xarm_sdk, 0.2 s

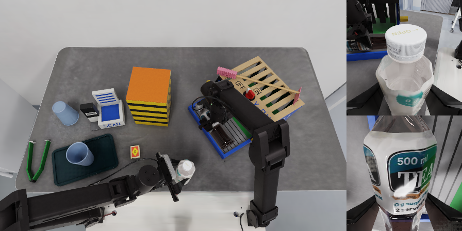R 343 -169 64, -16 -10 -98, 53 -85 0, 62. L 145 -28 137, 35 -81 -47, -91 -41 1, 54. Camera 2 8 893, 43 1 -90, 2 -100 0
right.set_servo_cartesian([343.2, -169.1, 63.7, -179.9, 10.8, 32.1])
right.set_gripper_position(592)
left.set_servo_cartesian([145.0, -28.4, 137.4, 178.5, -61.8, -64.7])
left.set_gripper_position(515)

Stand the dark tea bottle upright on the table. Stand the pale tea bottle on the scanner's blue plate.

right.set_servo_cartesian([345.8, -165.0, 112.9, -180.2, 0.1, 32.1])
right.set_gripper_position(202)
left.set_servo_cartesian([150.2, -25.5, 193.1, 178.4, -64.9, -64.7])
left.set_gripper_position(128)
